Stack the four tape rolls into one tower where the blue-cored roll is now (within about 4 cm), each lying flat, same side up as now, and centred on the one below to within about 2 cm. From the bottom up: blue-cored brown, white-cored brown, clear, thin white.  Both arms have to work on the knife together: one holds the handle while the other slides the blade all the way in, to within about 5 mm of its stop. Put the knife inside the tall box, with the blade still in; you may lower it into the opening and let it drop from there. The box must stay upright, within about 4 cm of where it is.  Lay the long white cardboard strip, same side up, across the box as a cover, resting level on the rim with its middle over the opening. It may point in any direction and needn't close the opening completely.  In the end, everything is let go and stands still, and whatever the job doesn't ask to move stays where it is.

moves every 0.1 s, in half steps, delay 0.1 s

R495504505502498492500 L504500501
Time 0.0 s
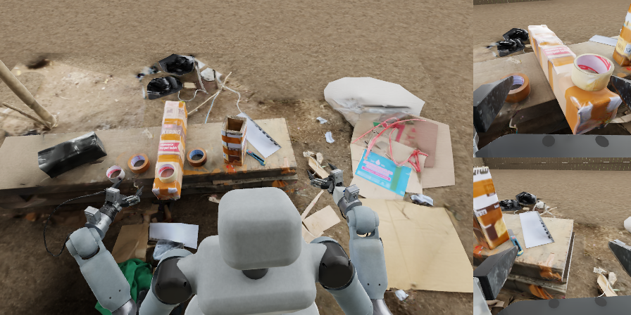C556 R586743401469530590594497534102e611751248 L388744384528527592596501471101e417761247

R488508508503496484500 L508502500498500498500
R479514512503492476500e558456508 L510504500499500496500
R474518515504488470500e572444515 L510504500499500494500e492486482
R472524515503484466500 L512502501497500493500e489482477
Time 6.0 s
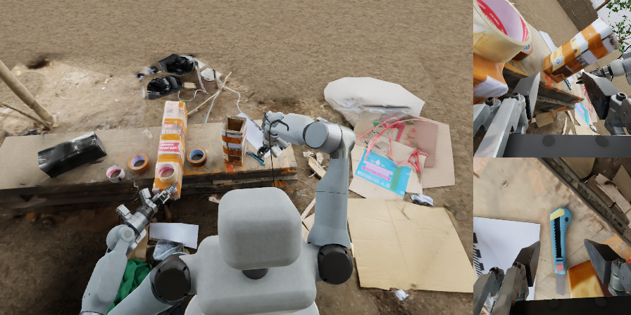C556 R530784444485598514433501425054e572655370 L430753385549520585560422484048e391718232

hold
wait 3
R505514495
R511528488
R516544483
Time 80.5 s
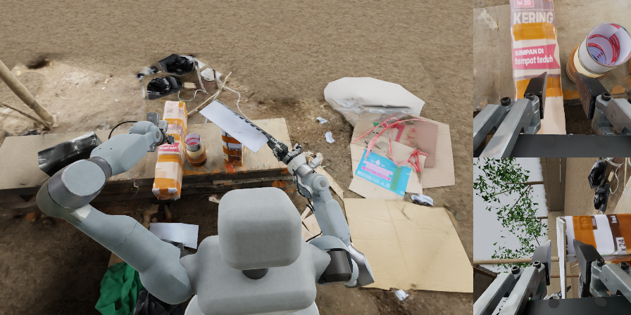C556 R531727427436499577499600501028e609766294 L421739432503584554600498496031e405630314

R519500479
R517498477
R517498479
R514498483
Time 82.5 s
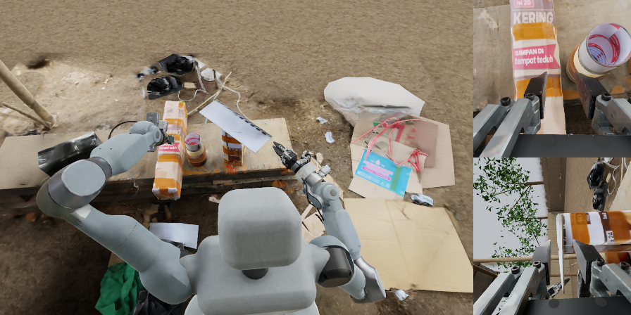C556 R537727419437499577499600501028e613763282 L421739432503584554600498496031e405630314

hold
hold
hold
hold
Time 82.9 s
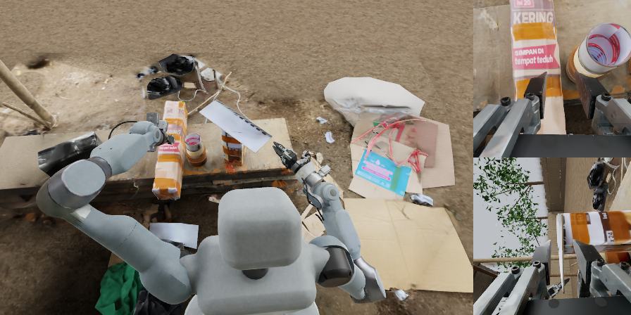C556 R537727419437499577499600501028e613763282 L421739432503584554600498496031e405630314

done
